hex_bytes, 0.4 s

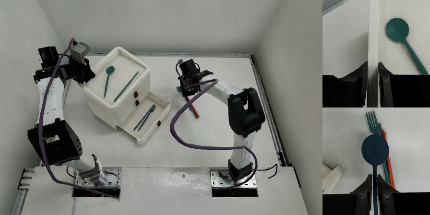R 142 873 590, -10 87 49, 98 0 21, 6. L -295 697 576, 48 51 71, 83 -1 -56, 16. Camera 964, 2 87 50, 100 -2 0

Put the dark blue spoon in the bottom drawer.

82386B6816687F6A77FFF800800800800800800FFF
